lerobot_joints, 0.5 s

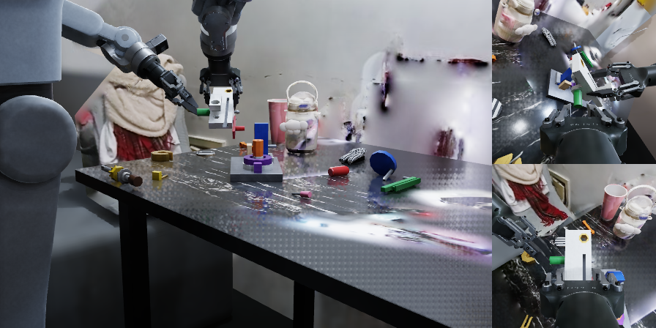R joints 28 61 -91 105 105 -20 22, 502 49 154, 41 48 -77, 77 -64 0, 54. L joints 14 -22 52 -95 -96 29 25, 472 119 147, 25 -81 -53, -51 -58 64, 33. Camera -278 -1018 304, 61 76 -22, 78 -62 0
{"right_j1.pos": 28.2, "right_j2.pos": 60.7, "right_j3.pos": -91.1, "right_j4.pos": 105.1, "right_j5.pos": 105.2, "right_j6.pos": -19.6, "right_j7.pos": 22.2, "right_grip.pos": 53, "left_j1.pos": 14.0, "left_j2.pos": -22.0, "left_j3.pos": 51.6, "left_j4.pos": -94.6, "left_j5.pos": -96.3, "left_j6.pos": 28.8, "left_j7.pos": 25.3, "left_grip.pos": 33}

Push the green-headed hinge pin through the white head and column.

{"right_j1.pos": 28.2, "right_j2.pos": 60.7, "right_j3.pos": -91.1, "right_j4.pos": 105.1, "right_j5.pos": 105.2, "right_j6.pos": -19.6, "right_j7.pos": 22.2, "right_grip.pos": 13, "left_j1.pos": 10.8, "left_j2.pos": -23.8, "left_j3.pos": 56.4, "left_j4.pos": -93.7, "left_j5.pos": -97.9, "left_j6.pos": 26.8, "left_j7.pos": 24.0, "left_grip.pos": 32}
